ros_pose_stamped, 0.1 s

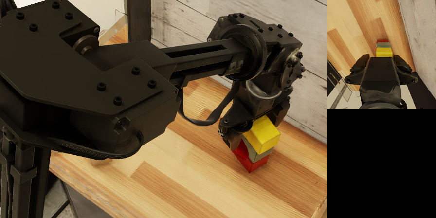R 333 -52 69, 0 2 -100, 93 -38 -1, 50. Camera 11 -152 616, 43 32 -84, 59 -81 0
pose: {position: {x: 0.3325, y: -0.0516, z: 0.0685}, orientation: {x: -0.830, y: -0.557, z: -0.004, w: 0.008}}
gripper: {position: 0.0503}

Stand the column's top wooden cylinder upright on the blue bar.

pose: {position: {x: 0.3232, y: -0.0412, z: 0.1142}, orientation: {x: -0.839, y: -0.544, z: -0.004, w: 0.008}}
gripper: {position: 0.0514}
